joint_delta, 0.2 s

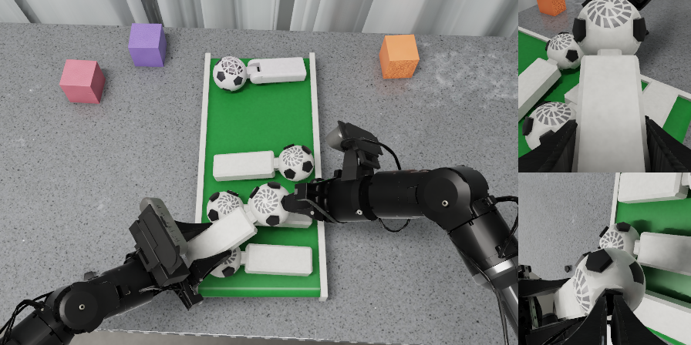R joints 22 81 -77 40 61 16, 260 -38 193, 18 73 -66, 14 -69 -71, 4. L joints -38 58 -35 -60 21 64, 213 79 144, 49 -74 -45, -83 -55 0, 44. Camera -1 0 850, 42 2 -91, 3 -100 -1

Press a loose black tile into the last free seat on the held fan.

R499509497508509493499 L503501498485507520456
